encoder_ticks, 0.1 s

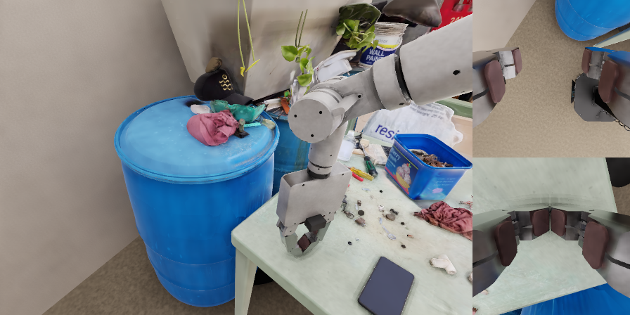R joints 38 94 130 84 143 -56 33, 433 -174 4, 1 0 -100, -30 95 -1, 12. L joints -80 22 18 -103 55 -124 136, 267 511 272, 30 -2 -96, 0 -100 2, 102. Torso joints 24. Base. Camera 56 -1 578, 83 0 -56, 0 -100 0
2476,3113,3529,3004,3679,1416,2418,12,1133,2296,2250,880,2668,643,3591,102,24,0,0,2048

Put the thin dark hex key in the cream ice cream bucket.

2476,3118,3529,3002,3682,1416,2425,12,1133,2296,2250,880,2668,643,3591,102,24,0,0,2048
